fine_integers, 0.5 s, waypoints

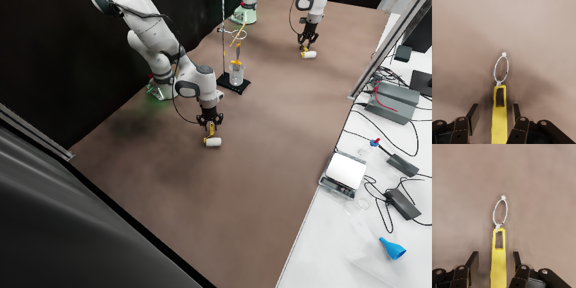R 414 -639 21, 6 -10 -99, 80 60 -1, 48. L 570 336 19, 5 -10 -99, 83 56 -1, 48. Camera 844 -1138 868, -35 42 -84, 83 56 -6
41368,-63943,2119,13552,27192,-941,4809,57039,33564,1861,14346,26965,-955,4775

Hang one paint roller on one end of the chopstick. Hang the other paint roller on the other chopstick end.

41553,-63474,1838,13751,27020,-829,4816,57771,33521,1558,14364,26755,-943,4826
